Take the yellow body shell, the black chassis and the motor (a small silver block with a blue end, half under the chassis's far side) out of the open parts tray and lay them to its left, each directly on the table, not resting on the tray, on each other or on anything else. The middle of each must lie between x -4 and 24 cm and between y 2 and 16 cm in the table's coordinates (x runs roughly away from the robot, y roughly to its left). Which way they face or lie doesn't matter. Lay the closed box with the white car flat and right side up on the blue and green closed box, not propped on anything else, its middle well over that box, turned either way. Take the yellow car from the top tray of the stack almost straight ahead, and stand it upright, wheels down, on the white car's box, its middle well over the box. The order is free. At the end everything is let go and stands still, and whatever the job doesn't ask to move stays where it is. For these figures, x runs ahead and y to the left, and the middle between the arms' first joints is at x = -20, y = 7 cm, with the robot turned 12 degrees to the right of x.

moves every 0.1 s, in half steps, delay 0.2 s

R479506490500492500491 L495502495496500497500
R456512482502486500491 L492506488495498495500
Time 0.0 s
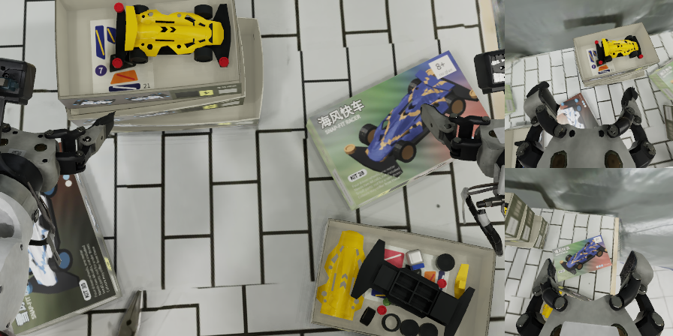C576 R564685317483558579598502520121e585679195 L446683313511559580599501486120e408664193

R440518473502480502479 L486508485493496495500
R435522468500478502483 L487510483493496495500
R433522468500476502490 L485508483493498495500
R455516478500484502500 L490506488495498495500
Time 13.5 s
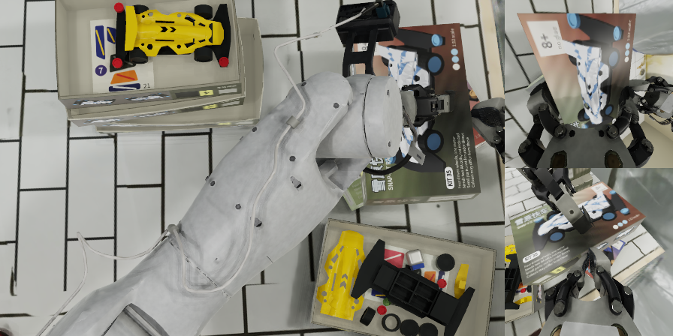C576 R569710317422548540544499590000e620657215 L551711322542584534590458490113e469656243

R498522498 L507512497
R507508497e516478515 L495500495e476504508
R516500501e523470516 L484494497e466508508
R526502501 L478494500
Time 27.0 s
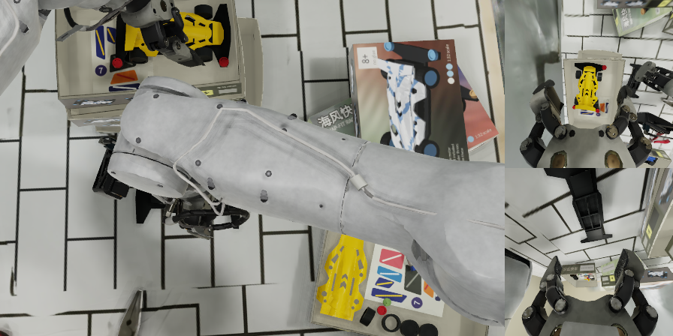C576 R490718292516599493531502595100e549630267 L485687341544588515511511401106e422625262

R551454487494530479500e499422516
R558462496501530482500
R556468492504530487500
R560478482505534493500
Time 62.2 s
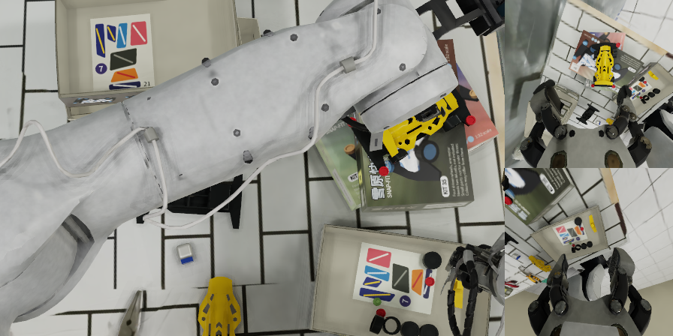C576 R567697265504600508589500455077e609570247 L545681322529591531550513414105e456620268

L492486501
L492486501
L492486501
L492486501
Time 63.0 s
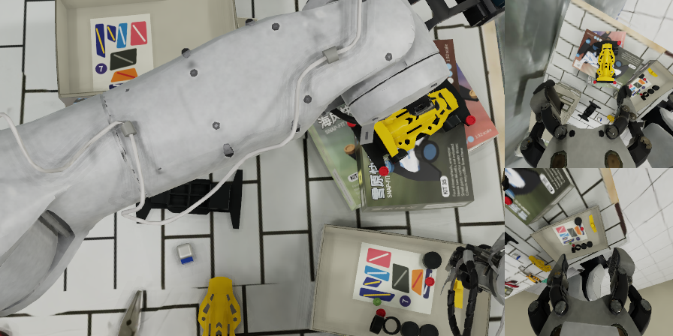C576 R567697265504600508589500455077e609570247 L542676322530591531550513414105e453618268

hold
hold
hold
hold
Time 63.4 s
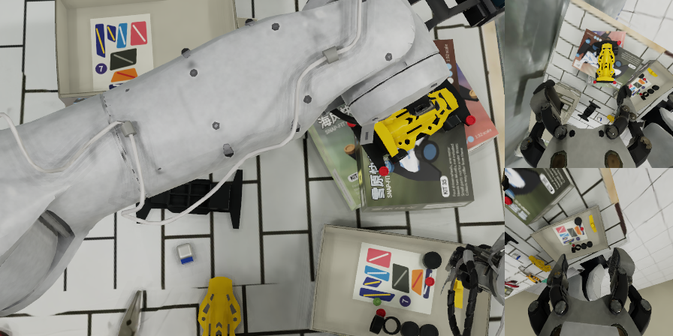C576 R567697265504600508589500455077e609570247 L542676322530591530550513414105e453618268

hold
hold
hold
hold
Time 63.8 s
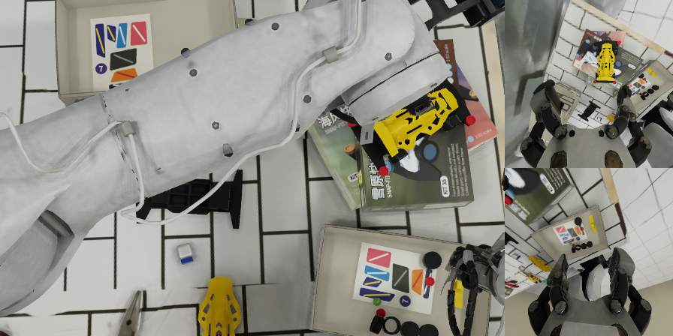C576 R567697265504600508589500455077e609570247 L542676322530591530550513414105e453618268

hold
hold
hold
hold
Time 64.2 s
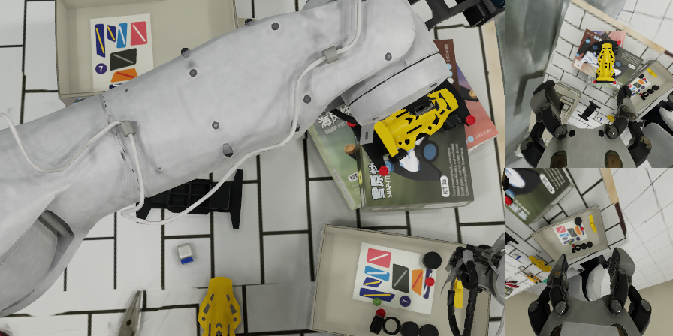C576 R567697265504600508589500455077e609570247 L542676322530591530550513414105e453618268

done
